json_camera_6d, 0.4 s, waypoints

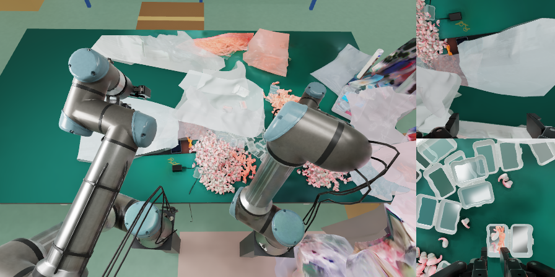R 423 -39 1212, -1 50 87, 8 -87 49, 20. L -264 -149 836, 1 5 100, -100 -5 1, 87. Camera 1078, 2 -49 -87
{"right": {"position": [0.423, -0.039, 1.212], "rotation": [-0.997, -0.073, 0.028, 0.077, -0.866, 0.495], "gripper": 0.020}, "left": {"position": [-0.264, -0.149, 0.836], "rotation": [-0.052, 0.998, -0.045, -0.999, -0.051, 0.011], "gripper": 0.087}}

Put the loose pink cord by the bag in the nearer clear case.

{"right": {"position": [0.414, -0.158, 1.255], "rotation": [-0.860, -0.433, 0.270, 0.510, -0.718, 0.474], "gripper": 0.020}, "left": {"position": [-0.264, -0.149, 0.836], "rotation": [-0.052, 0.998, -0.045, -0.999, -0.051, 0.011], "gripper": 0.087}}
